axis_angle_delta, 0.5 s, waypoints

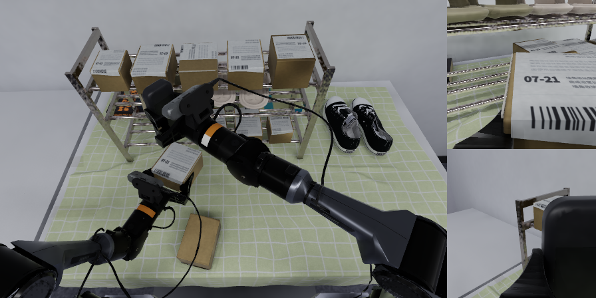R 357 145 400, 63 78 -2, 78 -63 -6, 62. L 334 160 169, 91 -39 -11, -39 -92 -1, 88. Camera -5 7 749, 58 3 -82, 0 -100 -3

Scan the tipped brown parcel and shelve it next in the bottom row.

right position: -3.3 -10.7 1.2; rotation: -0.18 -0.34 -0.92 5.6; gripper: 2.1
left position: 9.3 2.2 -4.9; rotation: 0.01 0.13 0.99 21.0; gripper: 7.1
